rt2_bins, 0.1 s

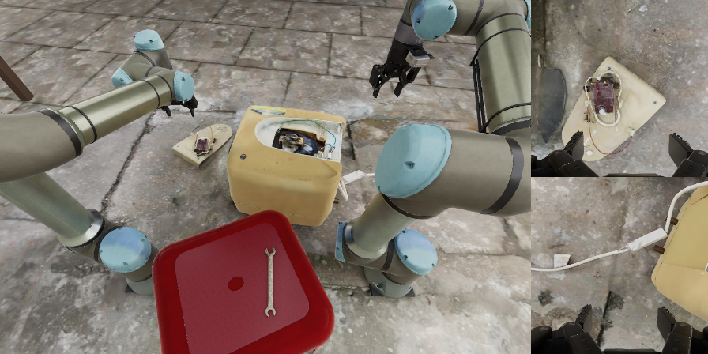R 451 -377 399, -1 0 -100, -17 99 0, 70. L 534 346 247, 16 -2 -99, -2 100 -2, 88. Camera -271 1 888, 61 1 -79, 1 -100 -1

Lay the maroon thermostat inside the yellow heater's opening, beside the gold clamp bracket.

0 128 128 128 128 128 128 51 134 120 106 129 136 129 0
